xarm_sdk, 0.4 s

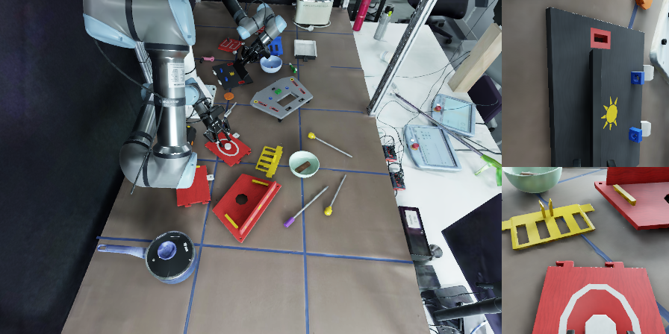R 232 -306 34, 54 -42 -73, -61 -79 1, 49. L 260 315 49, -68 -21 -70, -64 -31 71, 26. Camera 404 -1125 1024, -3 57 -82, 100 7 1
right.set_servo_cartesian([231.6, -306.2, 34.2, 179.6, -43.3, -37.3])
right.set_gripper_position(477)
left.set_servo_cartesian([259.9, 315.0, 49.2, 135.0, 4.5, -68.7])
left.set_gripper_position(250)

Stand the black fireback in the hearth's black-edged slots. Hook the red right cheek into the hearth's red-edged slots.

right.set_servo_cartesian([237.5, -310.8, 25.9, 180.0, -43.1, -38.0])
right.set_gripper_position(85)
left.set_servo_cartesian([250.8, 313.1, 39.2, 134.8, 5.0, -68.7])
left.set_gripper_position(4)
